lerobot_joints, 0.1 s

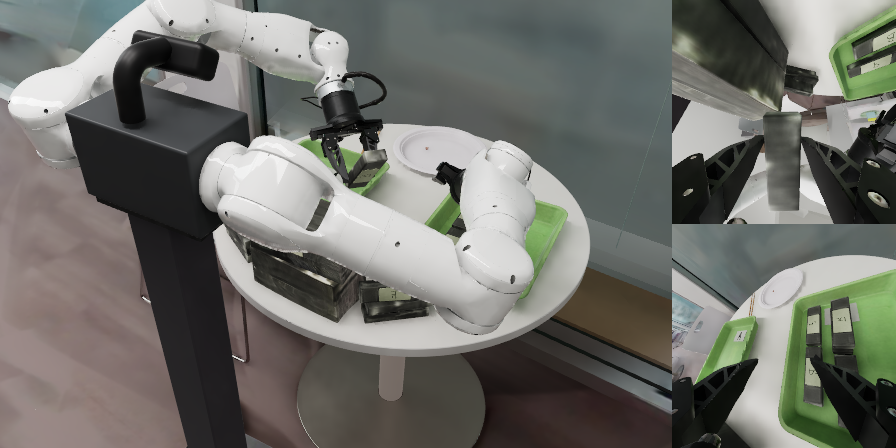R joints -56 -22 48 -92 104 41 -4, 536 -263 171, 59 48 -65, 14 -85 -50, 65. L joints -16 -85 43 -59 90 17 78, 373 -120 261, -56 -58 -59, 75 -65 -7, 41. Camera -537 -608 922, 69 41 -60, 50 -86 -1
{"right_j1.pos": -56.1, "right_j2.pos": -22.0, "right_j3.pos": 48.2, "right_j4.pos": -92.1, "right_j5.pos": 103.7, "right_j6.pos": 40.6, "right_j7.pos": -4.4, "right_grip.pos": 91, "left_j1.pos": -15.6, "left_j2.pos": -85.4, "left_j3.pos": 42.5, "left_j4.pos": -58.8, "left_j5.pos": 90.2, "left_j6.pos": 16.9, "left_j7.pos": 78.5, "left_grip.pos": 57}

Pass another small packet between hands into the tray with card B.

{"right_j1.pos": -57.3, "right_j2.pos": -20.0, "right_j3.pos": 49.3, "right_j4.pos": -91.4, "right_j5.pos": 105.2, "right_j6.pos": 40.3, "right_j7.pos": 2.4, "right_grip.pos": 92, "left_j1.pos": -9.9, "left_j2.pos": -81.1, "left_j3.pos": 42.0, "left_j4.pos": -57.6, "left_j5.pos": 83.3, "left_j6.pos": 12.1, "left_j7.pos": 79.5, "left_grip.pos": 36}
